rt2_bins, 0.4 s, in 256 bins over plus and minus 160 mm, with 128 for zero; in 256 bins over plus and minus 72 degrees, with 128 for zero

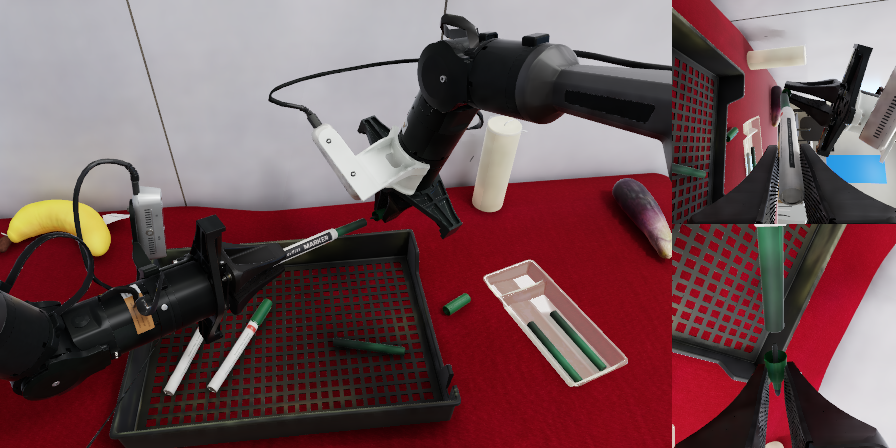R 454 -82 147, 27 22 -94, 81 47 35, 9. L 365 58 165, 54 -83 -17, 2 -19 98, 13. Camera -16 6 570, 73 -4 -69, -8 -100 -3

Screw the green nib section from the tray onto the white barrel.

0 123 135 130 129 129 125 255 127 128 128 128 128 128 255
